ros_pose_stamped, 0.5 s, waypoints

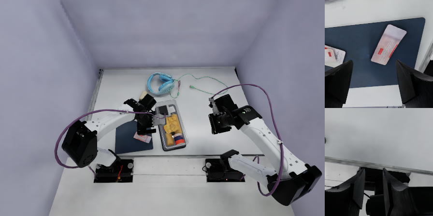R 154 -244 152, 29 6 -96, 21 -98 0, 29. L 197 139 85, 0 -26 -97, -100 -5 1, 70. Camera -114 37 846, 51 0 -86, 0 -100 0
right_pose: {position: {x: 0.1540, y: -0.2441, z: 0.1517}, orientation: {x: -0.983, y: -0.106, z: -0.149, w: 0.014}}
right_gripper: {position: 0.0288}
left_pose: {position: {x: 0.1974, y: 0.1385, z: 0.0854}, orientation: {x: 0.719, y: -0.683, z: 0.089, w: 0.094}}
left_gripper: {position: 0.0699}

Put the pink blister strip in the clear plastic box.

right_pose: {position: {x: 0.1543, y: -0.2439, z: 0.1517}, orientation: {x: -0.983, y: -0.106, z: -0.149, w: 0.014}}
right_gripper: {position: 0.0280}
left_pose: {position: {x: 0.1754, y: 0.1461, z: 0.0682}, orientation: {x: 0.611, y: -0.777, z: 0.088, w: 0.128}}
left_gripper: {position: 0.0698}
